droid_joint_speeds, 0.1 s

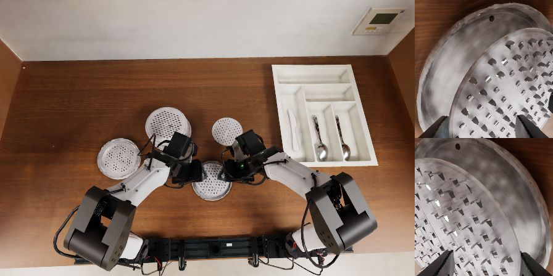R joints 27 95 45 -27 -29 29, 226 -39 45, -6 53 -85, 0 -85 -53, 41. L joints -27 91 44 -29 26 -31, 229 50 53, -2 -50 -86, 2 -86 50, 43. Camera 35 45 931, 36 -3 -93, -3 -100 2

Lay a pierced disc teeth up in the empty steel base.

[-0.10, -0.08, -0.01, -0.05, -0.04, -0.12, 0.56, 0.09, -0.04, 0.07, -0.16, 0.07, 0.11, 0.55]
